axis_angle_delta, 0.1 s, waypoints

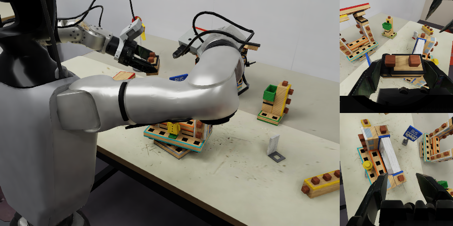R 321 -146 202, 37 50 -79, 93 -17 33, 50. L 338 12 192, 50 -76 -41, -83 -55 1, 63. Camera -253 -467 541, 67 49 -55, 59 -81 0

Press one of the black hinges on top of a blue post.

right position: 0.0 0.1 -0.1; rotation: -0.35 0.46 0.81 0.4; gripper: 5.0
left position: -3.6 -4.3 0.3; rotation: 0.21 0.04 -0.98 20.3; gripper: 2.3
